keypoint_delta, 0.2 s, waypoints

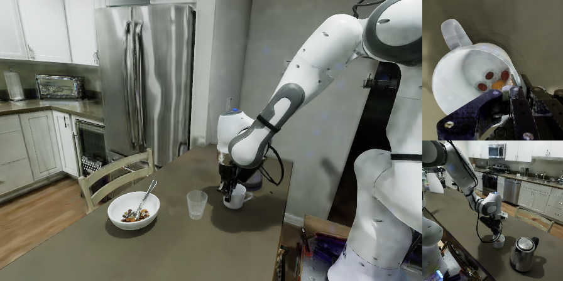R 106 475 674, 9 99 7, -59 11 -80, 6. Camera 530, 3 34 94, 100 -8 0

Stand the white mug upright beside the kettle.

R494501506489500499496499508
